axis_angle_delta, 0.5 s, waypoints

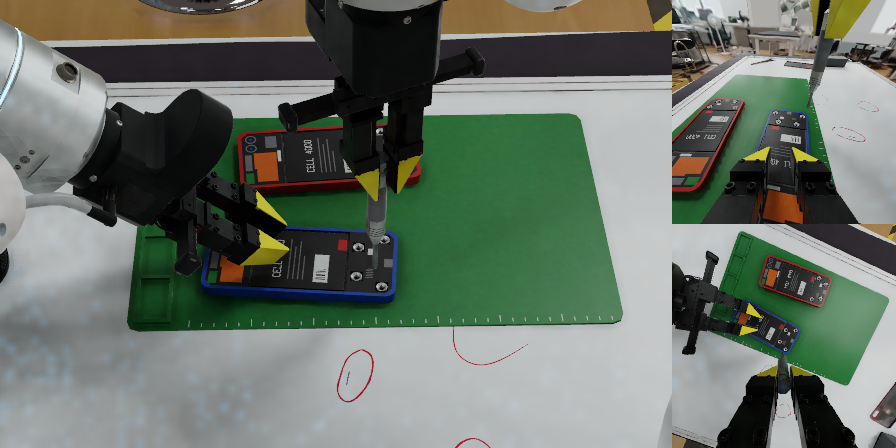R 690 -14 152, 0 0 -100, 38 -92 0, 14. L 727 67 55, 7 -74 -67, -100 -9 0, 24. Camera -4 29 846, 68 -1 -73, -2 -100 0

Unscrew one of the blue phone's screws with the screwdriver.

right position: 0.0 0.2 -0.8; rotation: -0.13 0.09 -0.99 0.3; gripper: 0.0
left position: 0.0 0.0 -0.1; rotation: 0.45 -0.85 0.27 0.1; gripper: 2.4
